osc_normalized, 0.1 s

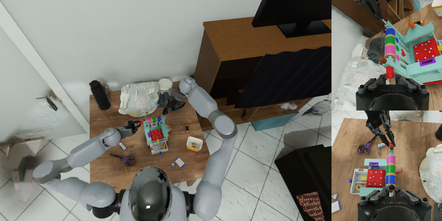R 575 -23 278, -15 47 -87, 96 30 0, 13. L 527 139 222, 66 -43 -61, -74 -23 -63, 20. Camera -81 -37 1403, 52 0 -86, 3 -100 2

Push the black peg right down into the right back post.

[-0.002, -0.001, -0.016, 0.000, 0.000, 0.000, 1.00, 0.000, 0.000, 0.000, 0.000, 0.000, 0.000, 1.00]
